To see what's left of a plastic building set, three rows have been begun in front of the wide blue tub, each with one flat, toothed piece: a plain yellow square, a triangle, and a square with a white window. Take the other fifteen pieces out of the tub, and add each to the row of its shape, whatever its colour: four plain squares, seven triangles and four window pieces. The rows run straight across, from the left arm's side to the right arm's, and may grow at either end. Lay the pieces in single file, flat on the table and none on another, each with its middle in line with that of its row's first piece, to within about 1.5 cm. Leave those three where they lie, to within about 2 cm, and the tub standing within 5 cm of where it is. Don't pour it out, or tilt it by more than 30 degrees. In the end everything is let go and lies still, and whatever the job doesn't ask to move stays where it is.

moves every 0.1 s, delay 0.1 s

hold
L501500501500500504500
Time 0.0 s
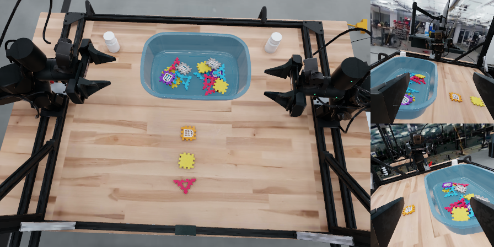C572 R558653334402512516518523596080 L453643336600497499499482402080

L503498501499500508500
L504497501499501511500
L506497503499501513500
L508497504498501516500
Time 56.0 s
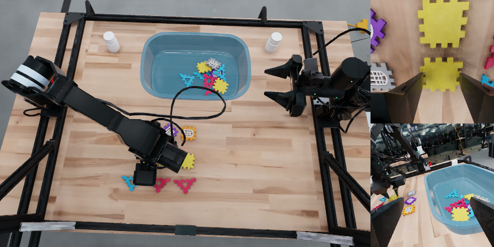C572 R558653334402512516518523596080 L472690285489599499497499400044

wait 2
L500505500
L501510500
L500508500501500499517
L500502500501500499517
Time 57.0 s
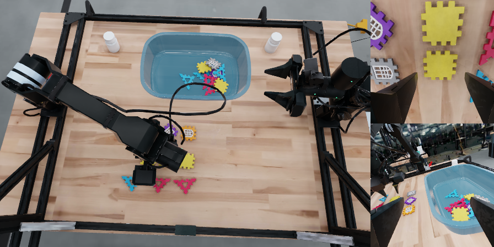C572 R558653334402512516518523596080 L473681286491600499500499400067

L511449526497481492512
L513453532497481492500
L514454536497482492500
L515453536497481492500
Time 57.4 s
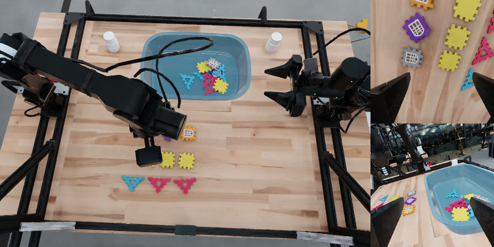C572 R558653334402512516518523596080 L478661298504600494527493404078

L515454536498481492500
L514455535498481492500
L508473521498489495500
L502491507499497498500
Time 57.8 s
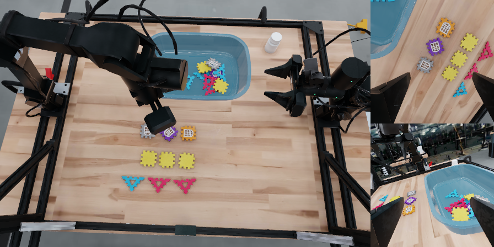C572 R558653334402512516518523596080 L483645311516599493548486413078

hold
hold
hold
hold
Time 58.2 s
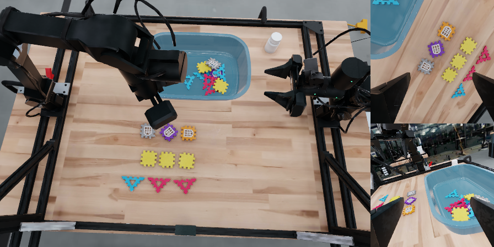C572 R558653334402512516518523596080 L483645311516599493547487413078

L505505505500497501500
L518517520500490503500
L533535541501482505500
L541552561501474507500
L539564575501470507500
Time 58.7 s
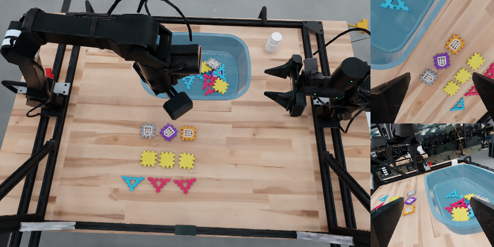C572 R558653334402512516518523596080 L494658325511599497565491425078

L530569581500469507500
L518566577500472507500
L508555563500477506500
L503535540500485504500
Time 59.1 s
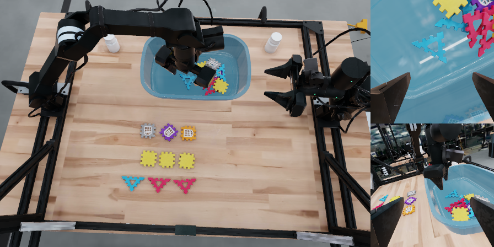C572 R558653334402512516518523596080 L502684355501600500590499456078

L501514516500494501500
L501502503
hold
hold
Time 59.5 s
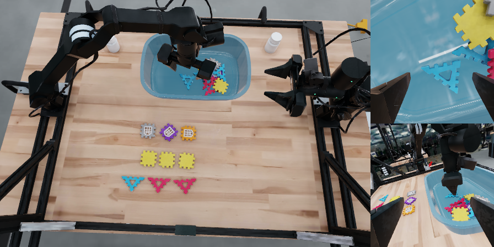C572 R558653334402512516518523596080 L502688359500600500592500461078

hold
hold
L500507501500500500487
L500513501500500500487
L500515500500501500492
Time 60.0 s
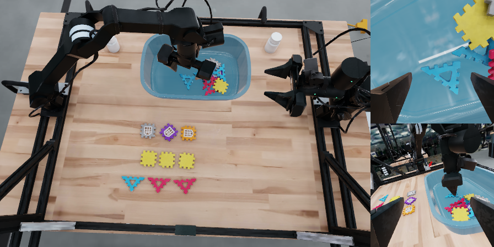C572 R558653334402512516518523596080 L502690359500600500592500461067

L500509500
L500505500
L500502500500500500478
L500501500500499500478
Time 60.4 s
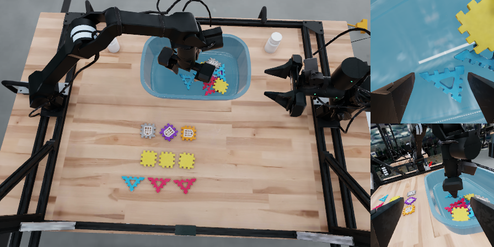C572 R558653334402512516518523596080 L502693359500600500592500460058

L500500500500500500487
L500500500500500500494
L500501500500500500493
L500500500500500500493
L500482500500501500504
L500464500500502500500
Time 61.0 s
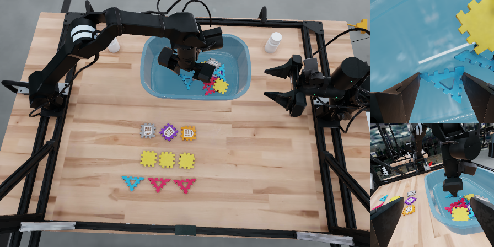C572 R558653334402512516518523596080 L503691359501600500592499460052

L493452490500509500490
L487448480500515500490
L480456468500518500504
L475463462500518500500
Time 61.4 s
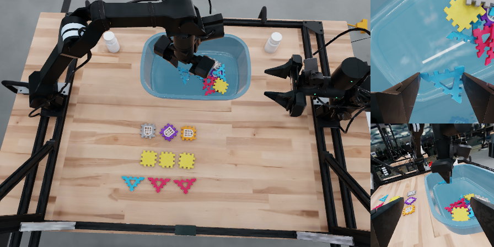C572 R558653334402512516518523596080 L498671353500600500584500445052

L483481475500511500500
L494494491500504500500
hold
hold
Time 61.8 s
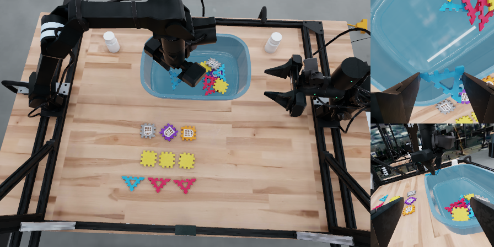C572 R558653334402512516518523596080 L494666346500600500578500437052

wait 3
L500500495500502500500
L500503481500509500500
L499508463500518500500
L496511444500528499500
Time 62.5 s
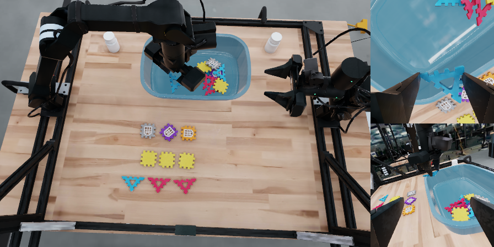C572 R558653334402512516518523596080 L493668339500600500570500429052

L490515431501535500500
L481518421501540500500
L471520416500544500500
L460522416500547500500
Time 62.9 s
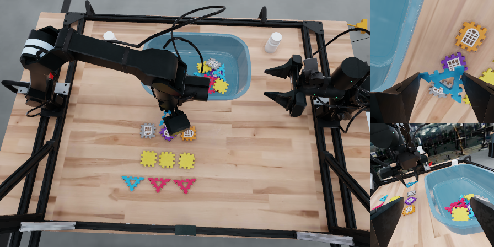C572 R558653334402512516518523596080 L486675309500600501523501403052

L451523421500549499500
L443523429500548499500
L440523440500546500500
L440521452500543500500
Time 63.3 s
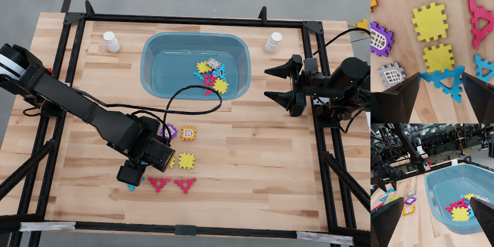C572 R558653334402512516518523596080 L465684280501600500458500409052

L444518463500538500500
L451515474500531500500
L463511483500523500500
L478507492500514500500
